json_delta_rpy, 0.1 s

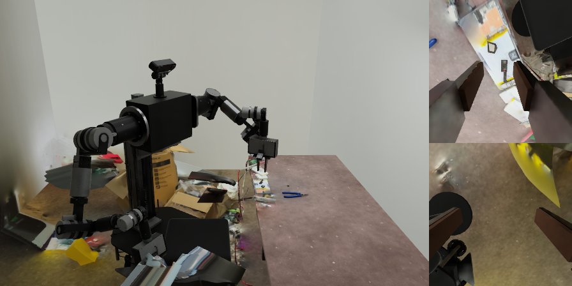R 465 -478 -213, 21 1 -98, -4 -100 -2, 74. L 627 136 101, 0 0 -100, -99 -16 0, 31. Base. Camera 1374 -1312 830, -55 76 -34, 81 58 0

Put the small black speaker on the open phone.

{"done": true}
